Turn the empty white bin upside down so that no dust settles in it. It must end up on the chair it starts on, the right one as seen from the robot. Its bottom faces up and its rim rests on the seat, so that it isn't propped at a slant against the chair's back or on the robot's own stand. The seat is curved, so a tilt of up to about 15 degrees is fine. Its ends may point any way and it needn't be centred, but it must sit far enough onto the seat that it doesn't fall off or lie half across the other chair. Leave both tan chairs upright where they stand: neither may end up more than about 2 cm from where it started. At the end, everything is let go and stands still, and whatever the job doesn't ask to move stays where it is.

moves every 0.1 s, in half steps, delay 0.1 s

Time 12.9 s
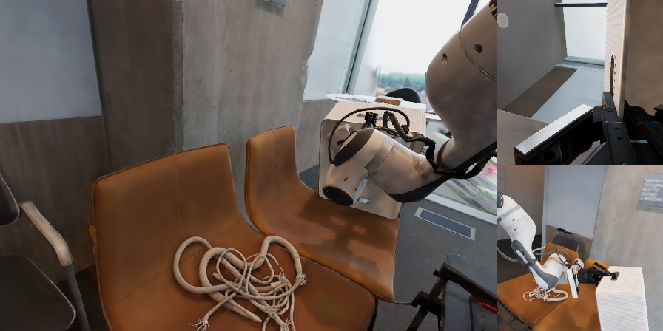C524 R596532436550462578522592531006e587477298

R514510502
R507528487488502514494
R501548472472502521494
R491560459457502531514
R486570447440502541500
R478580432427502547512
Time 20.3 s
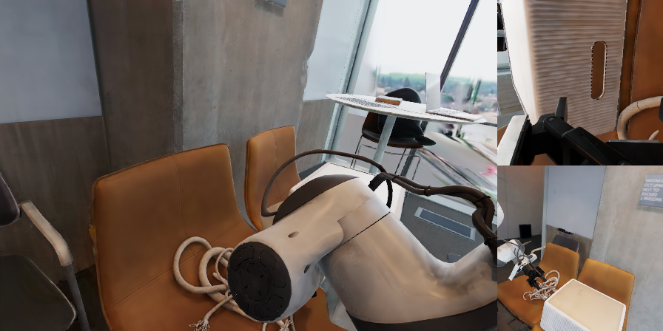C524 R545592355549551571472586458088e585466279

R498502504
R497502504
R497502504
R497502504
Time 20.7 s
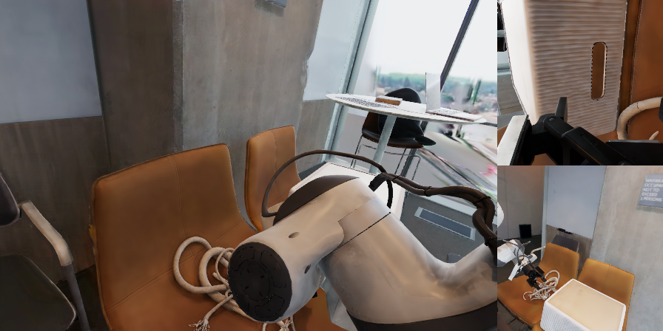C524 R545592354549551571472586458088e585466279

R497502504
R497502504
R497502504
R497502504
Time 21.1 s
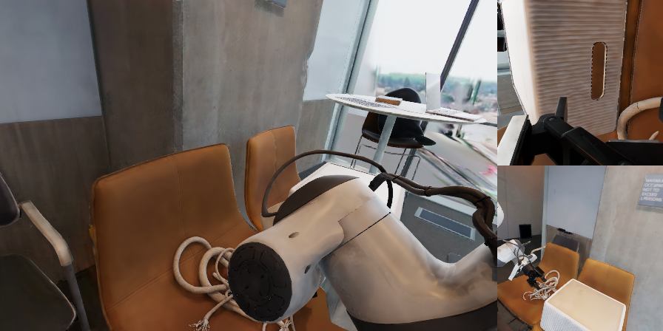C524 R545592354549551571472586458088e585466279

R497502504
R497502504
R496502502
R496502502
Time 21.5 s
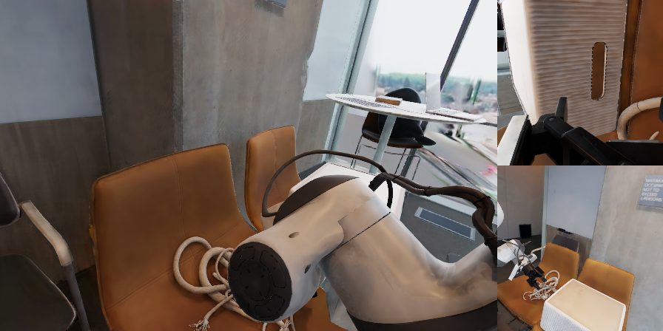C524 R545592355549551571472586458088e585466279

R496502502
R496502502
R496502502
done
